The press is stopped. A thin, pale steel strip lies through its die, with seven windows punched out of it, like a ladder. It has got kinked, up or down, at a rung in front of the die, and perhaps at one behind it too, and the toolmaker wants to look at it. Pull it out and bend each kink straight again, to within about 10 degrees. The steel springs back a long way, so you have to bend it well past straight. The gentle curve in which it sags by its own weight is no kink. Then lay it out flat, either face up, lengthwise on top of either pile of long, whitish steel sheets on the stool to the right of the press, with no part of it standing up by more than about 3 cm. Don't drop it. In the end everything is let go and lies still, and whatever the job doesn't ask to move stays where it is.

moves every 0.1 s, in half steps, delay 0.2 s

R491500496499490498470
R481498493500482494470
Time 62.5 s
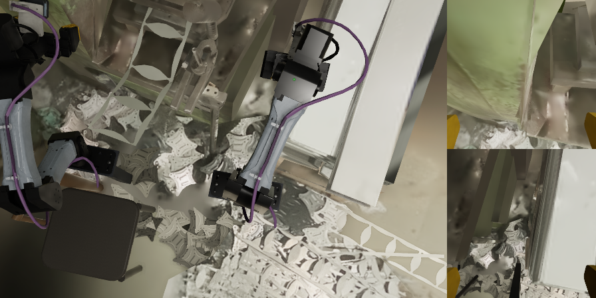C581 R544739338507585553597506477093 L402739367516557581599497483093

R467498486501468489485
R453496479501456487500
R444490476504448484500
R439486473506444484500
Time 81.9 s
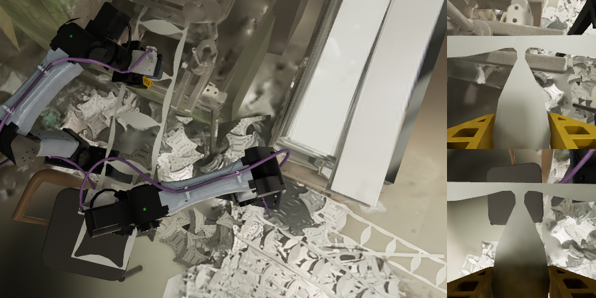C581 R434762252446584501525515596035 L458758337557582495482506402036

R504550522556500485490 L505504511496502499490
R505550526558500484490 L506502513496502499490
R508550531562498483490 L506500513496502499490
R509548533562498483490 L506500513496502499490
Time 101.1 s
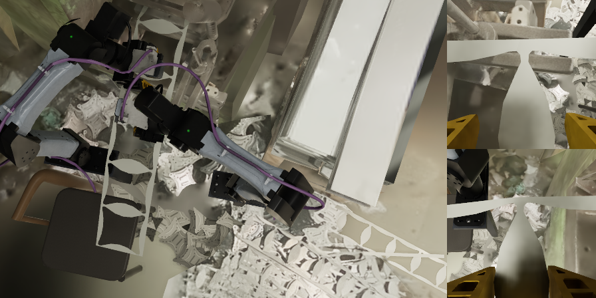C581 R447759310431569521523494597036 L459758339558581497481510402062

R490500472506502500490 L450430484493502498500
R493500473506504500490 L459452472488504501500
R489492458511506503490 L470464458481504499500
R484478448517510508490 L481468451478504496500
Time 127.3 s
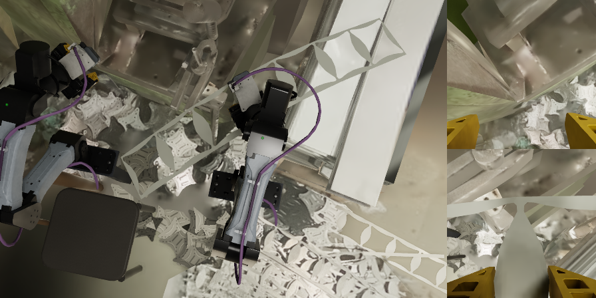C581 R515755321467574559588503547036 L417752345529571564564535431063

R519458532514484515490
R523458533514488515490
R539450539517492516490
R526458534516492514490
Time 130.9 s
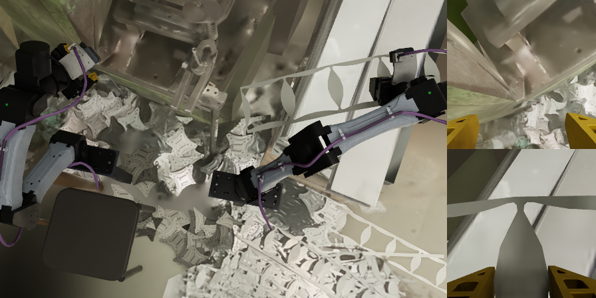C581 R602753335486571569599508512036 L417752345529572563564535431063

R525484522516508504490
R520484521515506502490
R514482523515502502490
R510480522515500502490
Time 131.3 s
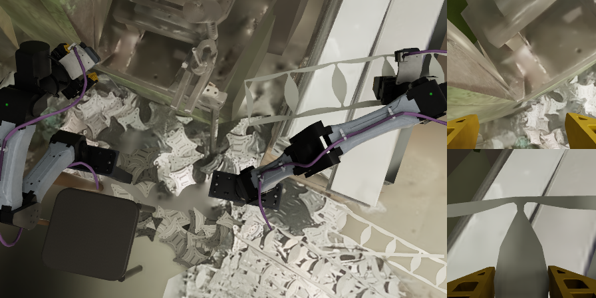C581 R605753335490570570599508507036 L417752345529572563564535431063

R508480523515498502490
R506482521515498502490
R504482522515498502490
R501484518514498505490
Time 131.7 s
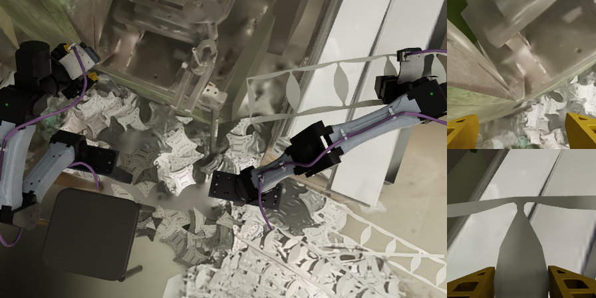C581 R606752336491570571600507506036 L417752345529572563564535431063

R499484519513498503490
R498486515513498503490
R494490510509498502490
R495494505505498503490
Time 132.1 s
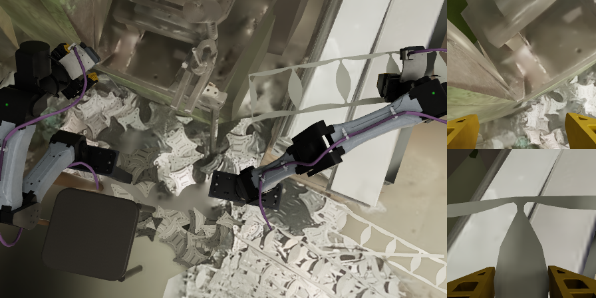C581 R607751337491568573600507505036 L417752345529572563564535431063

R497498503
hold
hold
hold
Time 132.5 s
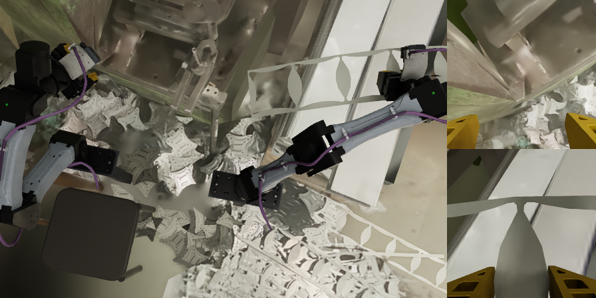C581 R607750338490565575599508506036 L417753345529572563564535431063

hold
R523506500498516501490
R546510502498532499490
R563514502498546499490
R568518500495554497490
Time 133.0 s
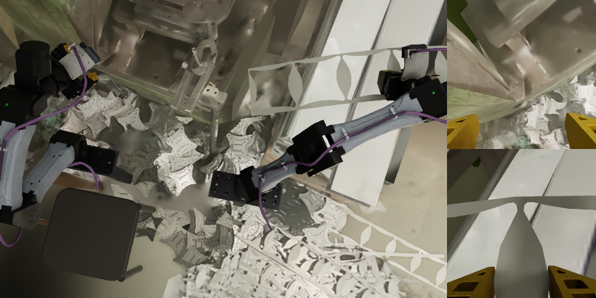C581 R608750339491565576600509504036 L417753345529572563564535431063

R564508499492560494490
R562494498493562488490
R553478498493564483490
R546466502497562480490
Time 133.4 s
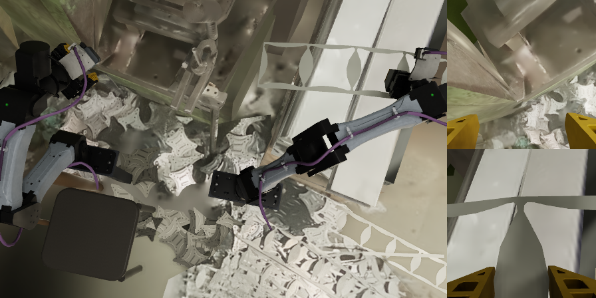C581 R617758339504567574597516480036 L417753345529572563564535431063

R542460503496562478490
R544462501498564478490
R543468497497566480490
R540468494497568480490
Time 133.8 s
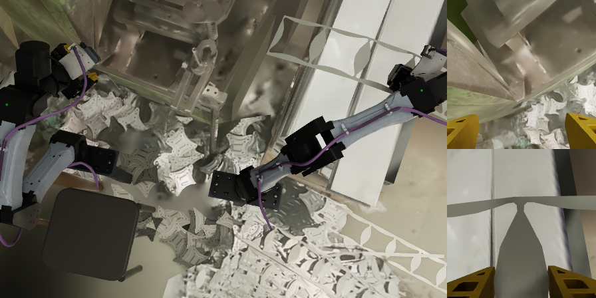C581 R621761341522571567588515455036 L417753345529572563564535431063

R537466492499568480490
R535464491498570478490
R532460489500570475490
R532456487500572475490
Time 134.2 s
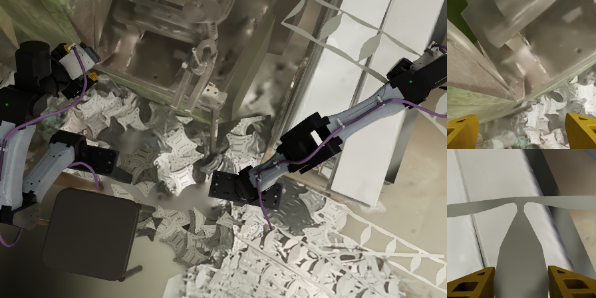C581 R624764343538574556573514433036 L417753345529572563564535431063

R529456486500572475490
R531458483500572475490
R530462482498572476490
R532468481498574478490
